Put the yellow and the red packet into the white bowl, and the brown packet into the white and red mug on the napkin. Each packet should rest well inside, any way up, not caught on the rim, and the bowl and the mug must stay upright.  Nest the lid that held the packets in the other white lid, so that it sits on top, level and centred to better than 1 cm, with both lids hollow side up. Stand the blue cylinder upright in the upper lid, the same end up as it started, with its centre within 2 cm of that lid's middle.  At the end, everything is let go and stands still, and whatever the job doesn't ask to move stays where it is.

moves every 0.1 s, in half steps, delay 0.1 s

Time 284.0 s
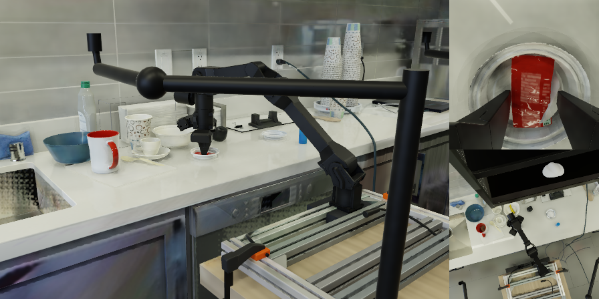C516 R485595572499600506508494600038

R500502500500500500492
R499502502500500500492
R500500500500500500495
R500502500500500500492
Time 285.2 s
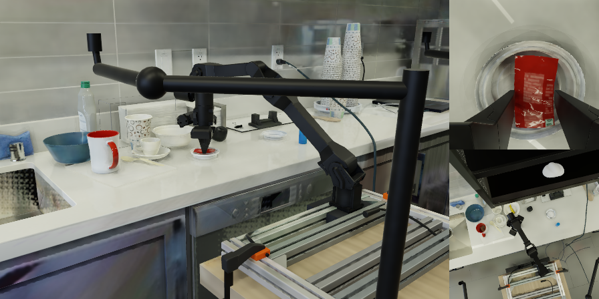C516 R486591572499600506508494600032

R497464501506500507500
R499466502506500507500
R499464502505500509500
R498466499505500509500
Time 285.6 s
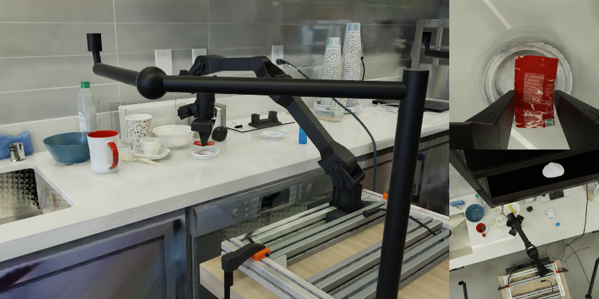C516 R485585572495599509508492599032

R498468499506500507500
R498480499
R500490500
R500494500
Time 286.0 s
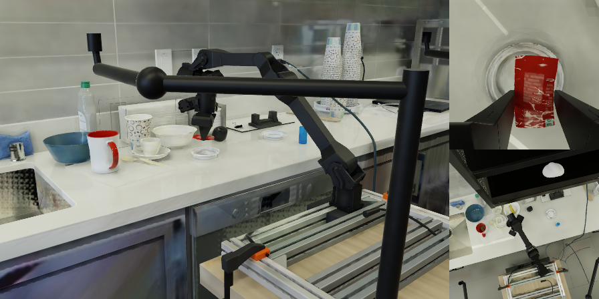C516 R485582572492599511508490599032

R500496500
R499494502
R499496502
R499496502
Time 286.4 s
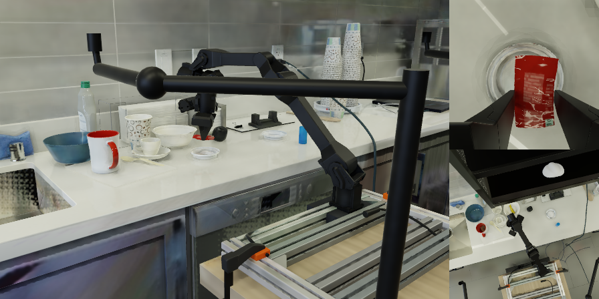C516 R485581572491599511508490599032

hold
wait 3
R493498506501504503500
R477496525505516515500
R454492548512528529500
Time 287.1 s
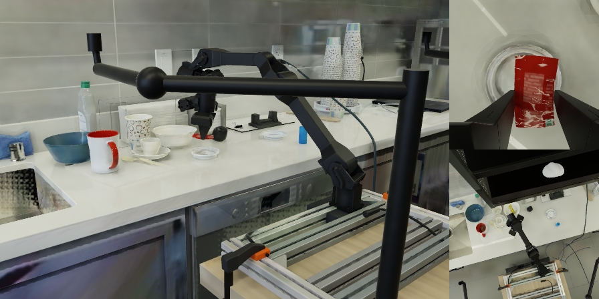C516 R483581573489599513513488599032

R438486568516540541500
R431474580516546552500
R429464584514546555500
R437458580512544557500
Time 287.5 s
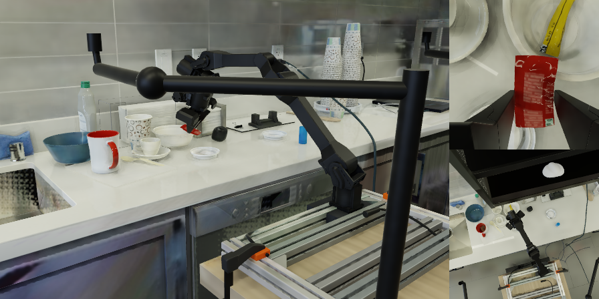C516 R470577589465588531546487588032

R449450572509538553500
R462460556504528543500
R478472534502516527500
R490490513503506510500
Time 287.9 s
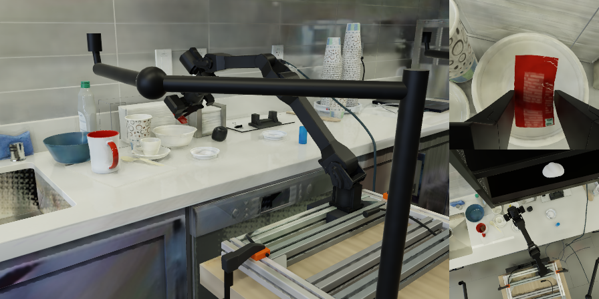C516 R462569601449573545566500575032

hold
hold
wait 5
R494510504
R488520508
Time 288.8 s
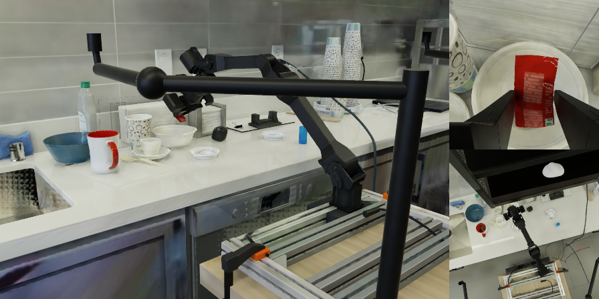C516 R461570601448573545566500575032

R487524512
R487524512
R487522512
R490518509
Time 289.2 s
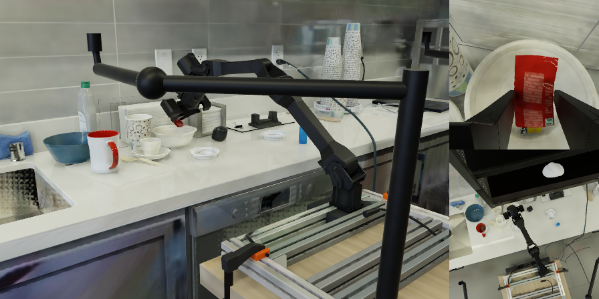C516 R459575603449573545566500575032

R493518506
R494524504
R494528504
R495530507
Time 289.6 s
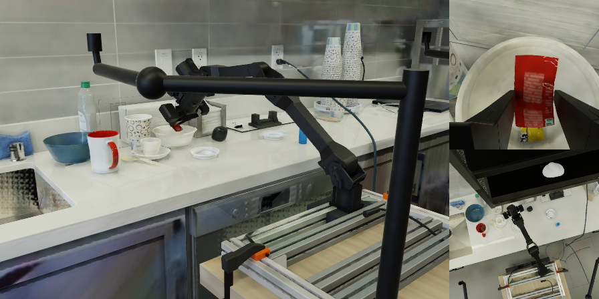C516 R457580604449573545566500575032

R498518506
R499510502
R502508501
R502506501
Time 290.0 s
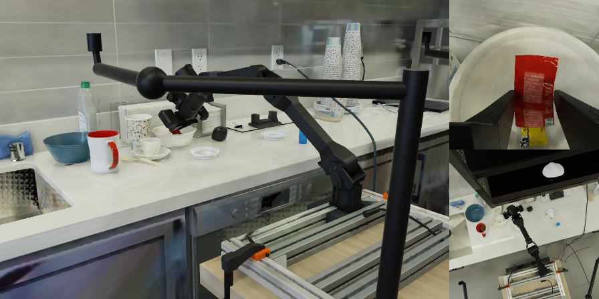C516 R457584604449573545566500575032

R501502503
R501500503500500500515
R499498502499500502515
R500500500500500500509
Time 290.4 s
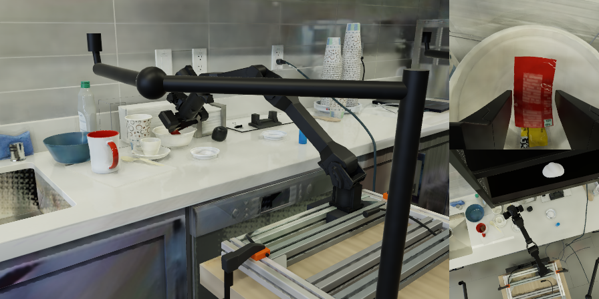C516 R457584604449573545566500575049

hold
hold
hold
hold
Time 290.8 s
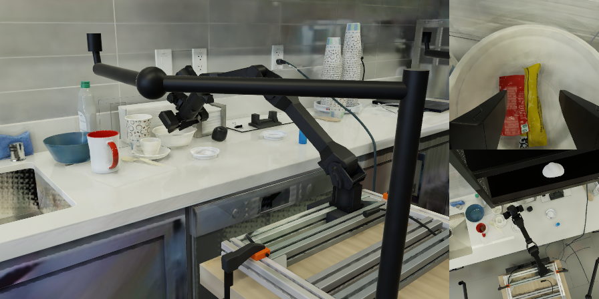C516 R457584604449573545566500575045

R503488497
R506476496
R506478496
R506476496499500502495
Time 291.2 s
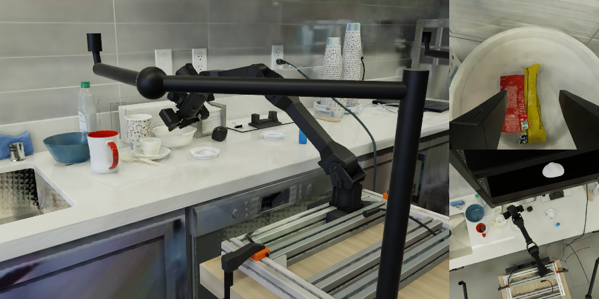C516 R458581604449573545566500575045

R505476493499500502495
R507472492500500500492
R506468491500500500492
R507470492500500500492
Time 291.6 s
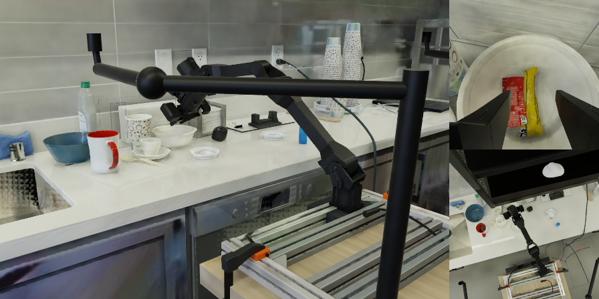C516 R459576603449573545566500575025

R505476493
R502488496
R500496500
hold
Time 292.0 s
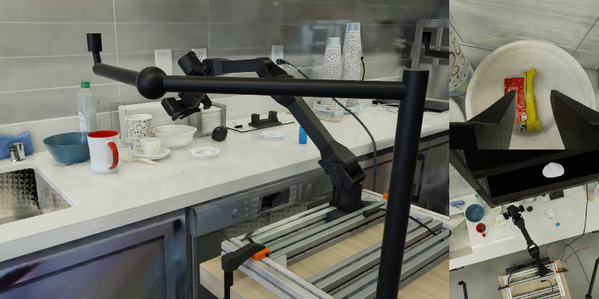C516 R460573602449573545566500575030

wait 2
R502502490499500497500
R508512464497498490500
R518526430492496482500
R529534402489494474500
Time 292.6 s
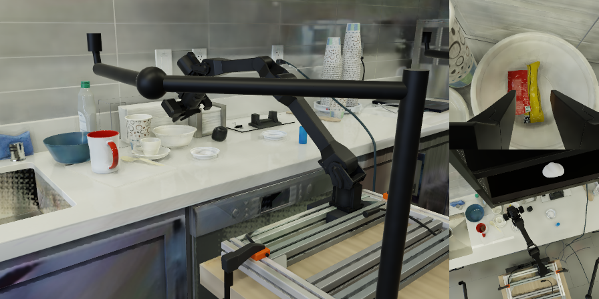C516 R461575595452577543565498576030

R547540385489492468500
R560542380491492464500
R569542383493492465500
R569534399496492468500
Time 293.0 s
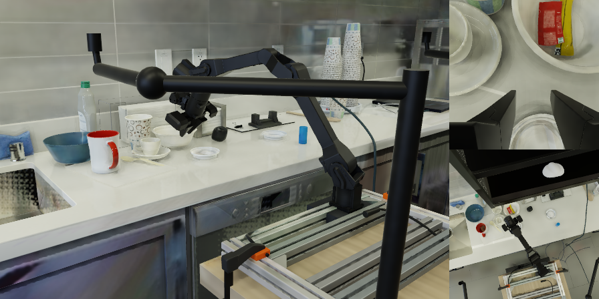C516 R473582572470589535558488580030

R560526421497492475500
R540516454498496484500
R516506481500498494500
R504500495
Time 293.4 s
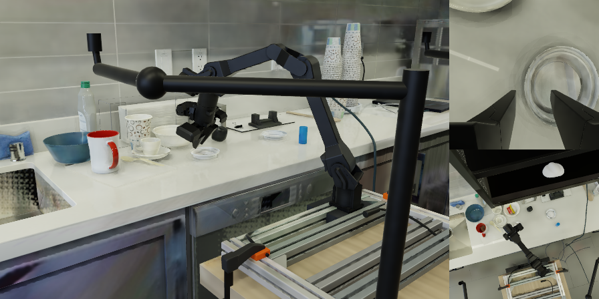C516 R481585561479592533554483583030

hold
hold
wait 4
R498508504
R497514503
